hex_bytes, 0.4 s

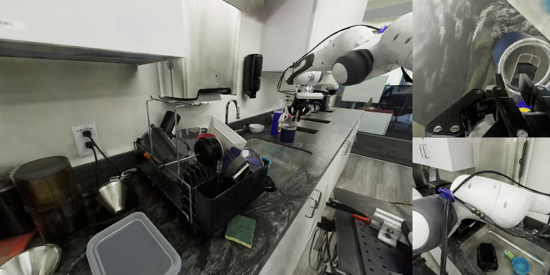R 585 249 1010, -1 100 2, -99 -1 13, 25. Camera 402, 0 34 94, 100 1 0

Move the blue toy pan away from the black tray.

AE3A2E8797877CAA8C643
